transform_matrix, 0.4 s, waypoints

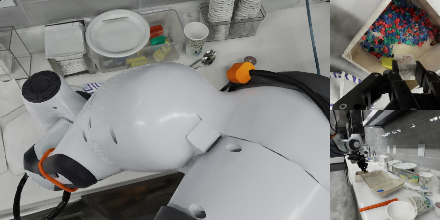R 482 223 76, 15 5 -99, -25 97 2, 30. Camera 86 132 802, 45 -22 -86, -45 -89 0
matrix: -0.957 -0.250 0.146 0.482 -0.245 0.968 0.053 0.223 -0.155 0.015 -0.988 0.076; gripper: 0.030

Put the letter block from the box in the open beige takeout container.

matrix: -0.976 -0.163 0.145 0.464 -0.159 0.987 0.036 0.125 -0.149 0.012 -0.989 0.167; gripper: 0.000
